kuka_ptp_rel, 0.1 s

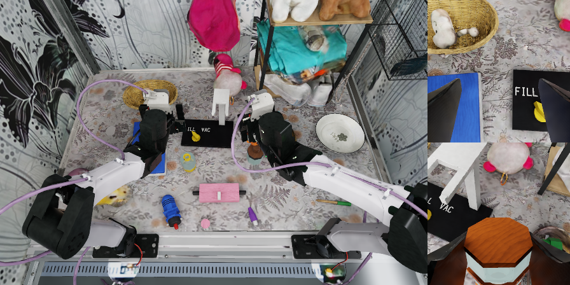R joints 43 74 47 10 24 3, 340 -82 204, 92 29 -27, 33 -94 9, 57. L joints -26 81 39 25 -23 -9, 398 185 158, 97 -2 -25, -2 -100 1, 81. Camera -117 6 852, 50 3 -86, 1 -100 -3

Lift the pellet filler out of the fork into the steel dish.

R: PTP_REL {A1 -1.76, A2 1.01, A3 2.16, A4 -4.07, A5 -0.75, A6 0.54}
R: GRIP(15.4)
L: GRIP(81.3)
